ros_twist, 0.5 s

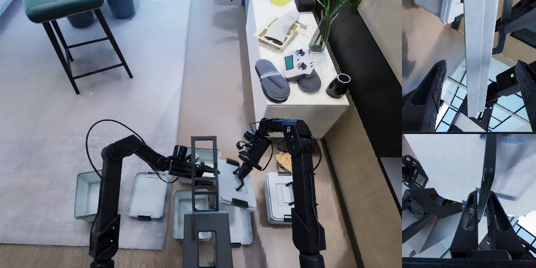R 281 -160 304, -63 56 -54, -20 -79 -58, 9. L 277 -44 304, -11 -93 -34, 30 -36 88, 67. Camera -119 7 1291, 53 0 -85, -3 -100 -2

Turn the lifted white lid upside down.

right_twist: {linear: {x: 0.000, y: 0.000, z: 0.000}, angular: {x: 0.00, y: 0.00, z: 0.00}}
right_gripper: {position: 0.000}
left_twist: {linear: {x: -0.002, y: -0.016, z: -0.006}, angular: {x: 0.00, y: 0.00, z: 0.00}}
left_gripper: {position: 0.067}
